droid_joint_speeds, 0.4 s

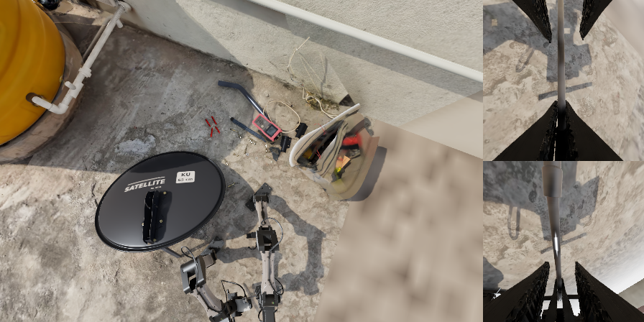R joints 133 129 124 -62 6 -105, -351 165 136, -18 35 -92, -80 49 34, 39. L joints 160 77 50 -40 -31 -77, -302 248 112, -49 -36 -79, -82 51 27, 12. Camera 95 -166 1301, 12 -12 -99, -74 -68 0

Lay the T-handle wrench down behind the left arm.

[0.01, -0.04, 0.03, -0.07, 0.00, 0.01, 0.57, 0.00, 0.00, 0.00, 0.00, 0.00, 0.00, 1.00]
